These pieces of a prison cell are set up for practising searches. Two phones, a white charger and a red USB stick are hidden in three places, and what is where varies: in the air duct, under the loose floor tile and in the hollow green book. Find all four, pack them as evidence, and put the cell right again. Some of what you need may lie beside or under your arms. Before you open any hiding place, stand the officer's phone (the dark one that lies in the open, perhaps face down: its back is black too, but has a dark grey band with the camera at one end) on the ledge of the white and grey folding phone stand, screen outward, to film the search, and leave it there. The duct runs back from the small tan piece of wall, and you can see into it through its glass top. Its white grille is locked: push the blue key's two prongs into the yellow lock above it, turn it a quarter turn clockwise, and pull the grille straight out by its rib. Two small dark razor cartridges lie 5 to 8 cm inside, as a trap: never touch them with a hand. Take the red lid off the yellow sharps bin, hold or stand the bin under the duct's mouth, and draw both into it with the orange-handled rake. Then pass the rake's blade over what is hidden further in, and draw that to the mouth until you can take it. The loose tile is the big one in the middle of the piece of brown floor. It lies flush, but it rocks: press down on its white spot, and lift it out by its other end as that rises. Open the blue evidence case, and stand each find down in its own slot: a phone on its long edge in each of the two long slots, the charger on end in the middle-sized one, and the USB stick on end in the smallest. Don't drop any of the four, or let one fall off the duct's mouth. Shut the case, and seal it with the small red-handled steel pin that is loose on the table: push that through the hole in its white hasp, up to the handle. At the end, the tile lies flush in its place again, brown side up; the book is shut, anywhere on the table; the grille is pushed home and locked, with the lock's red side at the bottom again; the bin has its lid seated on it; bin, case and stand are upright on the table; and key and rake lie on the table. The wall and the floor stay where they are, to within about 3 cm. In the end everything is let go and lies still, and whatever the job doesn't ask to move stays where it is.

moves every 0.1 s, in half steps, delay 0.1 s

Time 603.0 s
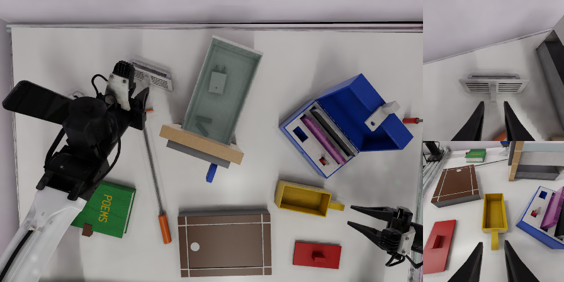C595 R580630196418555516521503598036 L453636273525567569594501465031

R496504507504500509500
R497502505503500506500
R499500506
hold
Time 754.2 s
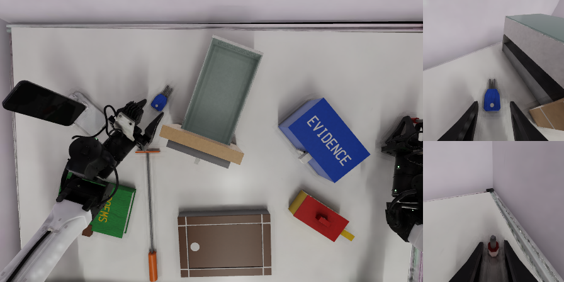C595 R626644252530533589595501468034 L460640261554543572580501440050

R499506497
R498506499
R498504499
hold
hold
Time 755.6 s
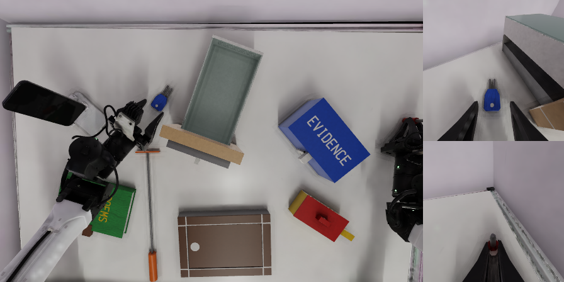C595 R625645252529534589595501469014 L460640261554543572580501440050

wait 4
R499476493494500503490
R496454487487500504490
R491434461466500509490
R486416441449498516490
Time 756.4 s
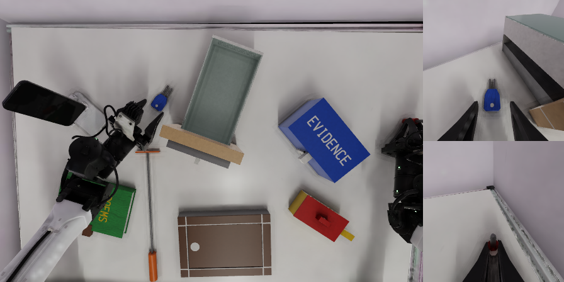C595 R625644250529541587595500469014 L460640261554543572580501440050

R482416423440498521490
R476436411431498525490
R474478403421498526490
R472512389411498528490
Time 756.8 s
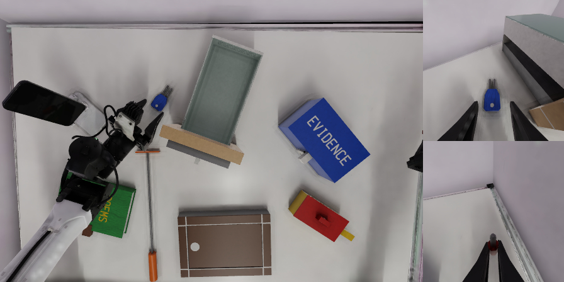C595 R623627244525561575595499469014 L460640261554543572580501440050

R472528377408498529490
R471522370408498529490
R471516370413498529490
R470516372414498527490
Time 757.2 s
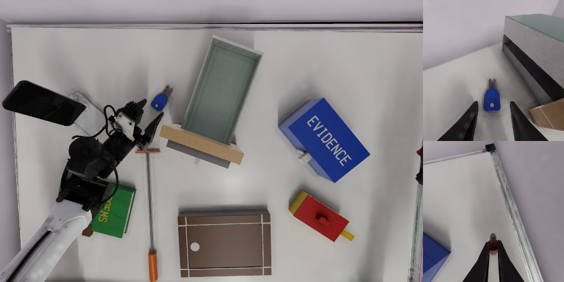C595 R620627233516587547596498472014 L460640261554543572580501440050

R469536369411500528490
R467552364407500528490
R468562362407500528490
R469558364411500528490
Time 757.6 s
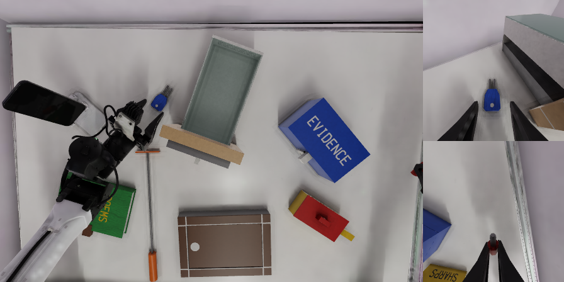C595 R617631221506599513596498474014 L460640261554543572580501440050

R472554377419500526490
R473550387426500525490
R477550409442498520490
R481552427458498516490
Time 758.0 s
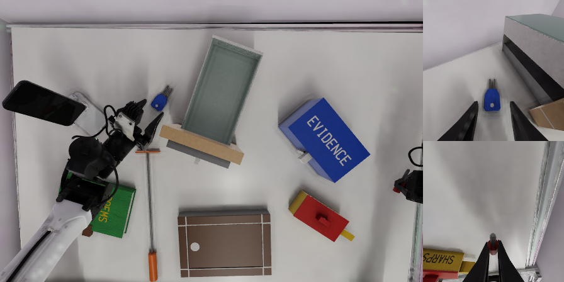C595 R615641209497598481597498474014 L460640261554543572580501440050

R487542448472500510490
R490534459482500509490
R492522464485500508490
R492516467487500507490
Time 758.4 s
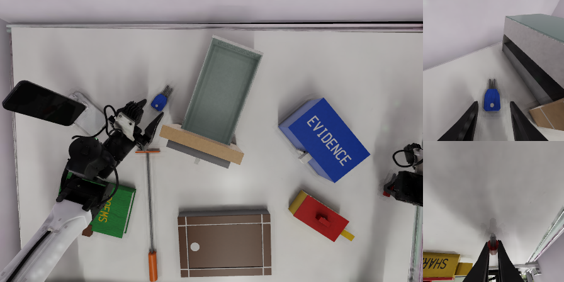C595 R614646206495596474597498475014 L460640261554543572580501440050

R492510471487502507490
R492508471488502505490
R493506469487502507490
R493506469487502507490
R494506472488502505490
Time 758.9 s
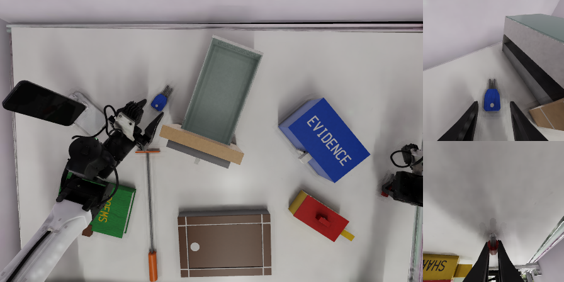C595 R614647206494596473597499475014 L460640261554543572580501440050

R495504475491500504490
R494500481492500503490
R496498487
R497496492
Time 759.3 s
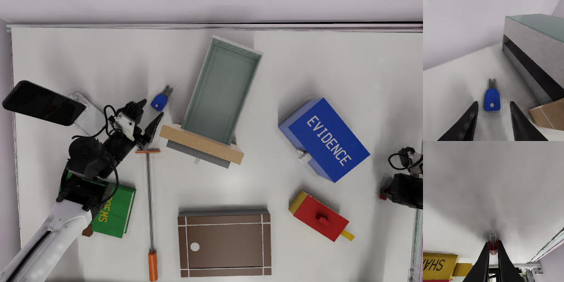C595 R613648203492595470597499474014 L460640261554543572580501440050

R499496497
hold
hold
R500498504
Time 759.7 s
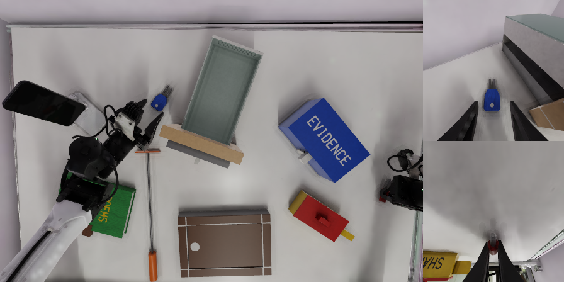C595 R613648202492594468597499474014 L460640261554543572580501440050

R500498504
R500498504
R500498504
R500498504
R500498504
R501498503
R503498504503500499519
R503498504503500499519
R501498503503500499517
R501498503
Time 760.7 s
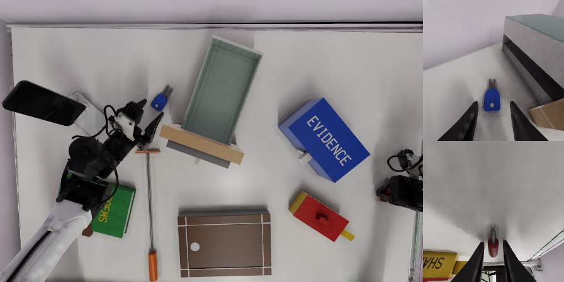C595 R613648202492594468597499474032 L460640261554543572580501440050

R500498504
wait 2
R503500504
R503470504505500498500
R501442503510500498500
R499416497531500493500
R497394492549500487500
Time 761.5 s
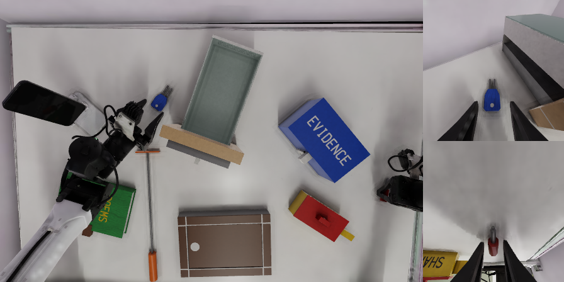C595 R613645202493595471597500474032 L460640261554543572580501440050

R497398485565500484500
R501414498574500480500
R501444512576502479500
R500464518576502479500
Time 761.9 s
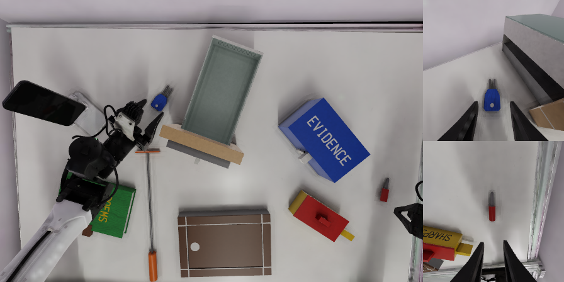C595 R612630195499600501597501474032 L460639261554543572580501440050

R500476522576502479500
R501476528578504480500
R504478536575504481500
R504484540570504482500
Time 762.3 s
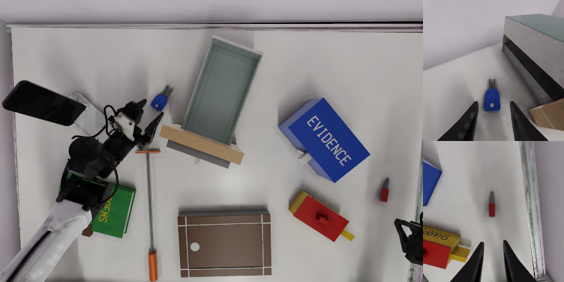C595 R611629191507595530597501475032 L460639261554543572580501440050

R504500545559504486500
R505512547551504488500
R505514550539504491500
R507510551531504493500
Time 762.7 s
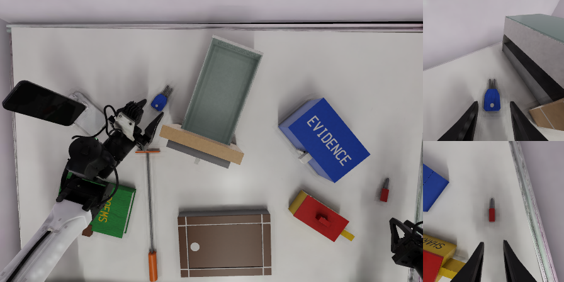C595 R611634191512588546597500475032 L460639261554543572580501440050

R505496550525504495500
R504496540518502496500
R502498526513502498500
R501498521510502498500
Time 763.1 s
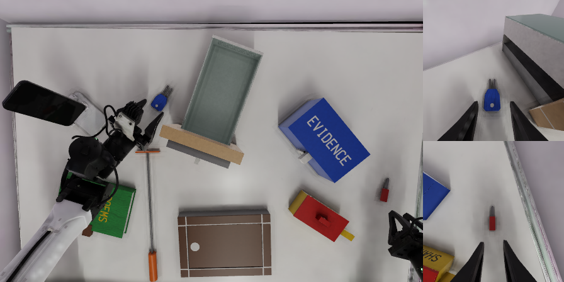C595 R612634195513584552597501475032 L460639261554543572580501440050

R501498516508502497500
R501500516508502497500
R500500513507502499500
R500500509
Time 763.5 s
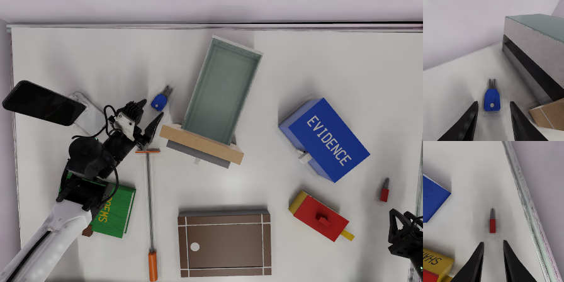C595 R612634196514583554597501474032 L460639261554543572580501440050

R501498507
R501498503
hold
hold
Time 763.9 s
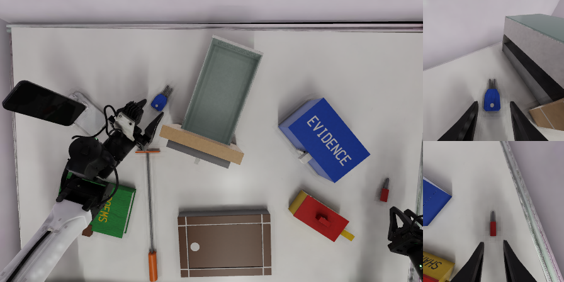C595 R612633197514582556596501474032 L460639261554543572580501440050

hold
hold
R500524504493500501500
R500540509487500502500
R502552514485502503500
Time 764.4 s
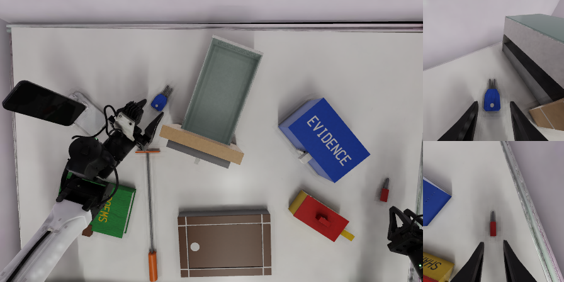C595 R612637197514584553596501473032 L460639261554543572580501440050

R501532516489502503500
R502512526
R503498533508500502500
R503500533509500500500
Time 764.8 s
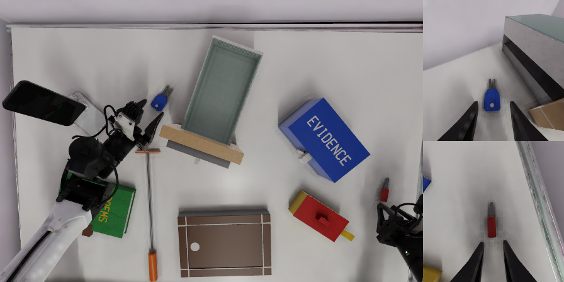C595 R612644196513588546596500473032 L460639261554543572580501440050

R502504530506500501500
R502504526
R503504524
R503502524506500501500
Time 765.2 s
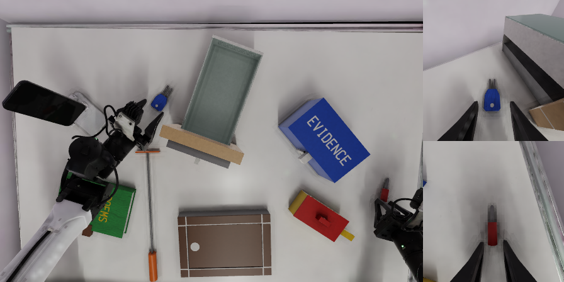C595 R612647198513588546596500473032 L460639261554543572580501440050

R502502522
R501500519
R502496517
R502492514
